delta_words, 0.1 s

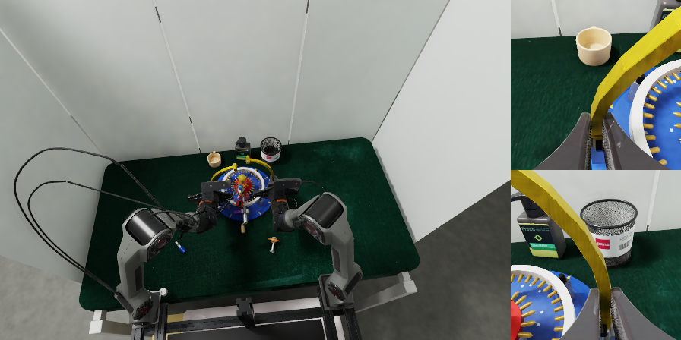R 54 933 542, -11 34 93, 99 5 10, 8. L -180 952 522, -8 50 86, 100 2 8, 8. Camera 1051, -1 85 53, 100 1 0

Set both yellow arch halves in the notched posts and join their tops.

R right 2 down 7 away 1 tipright 1 close 8 L right 0 close 8
